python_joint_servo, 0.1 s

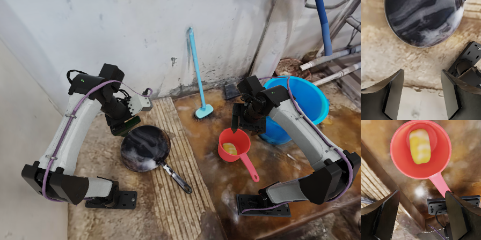R joints 25 81 81 -75 10 31, 238 -207 204, 30 -4 -95, -12 -99 1, 69. L joints -12 76 89 -90 14 52, 206 251 254, 16 -28 -95, -91 -42 -4, 57. Camera -165 46 877, 55 0 -84, 3 -100 2
right.servo_j([0.445, 1.417, 1.413, -1.307, 0.166, 0.544])
right.gripper.move(0.069)
left.servo_j([-0.211, 1.320, 1.556, -1.578, 0.240, 0.905])
left.gripper.move(0.057)

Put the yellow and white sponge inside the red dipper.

finish()
